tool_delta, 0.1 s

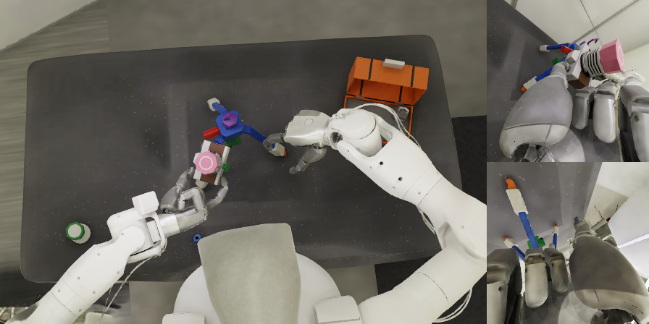R 99 1357 352, -31 91 -28, 69 2 -72, 64, tips -56 -60 199, -53 -134 198, -23 -77 97, -4 -81 91, 15 -88 82. L -89 1292 294, 31 5 95, 95 -6 -31, 60, tips -51 64 200, -50 137 199, -21 75 100, -1 76 94, 18 83 84. Camera 1538, 0 97 24, 100 0 0

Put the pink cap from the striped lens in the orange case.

R503508504495505497502i500500500 L495512501495498500484t500500500i500499500m500500500r500500500
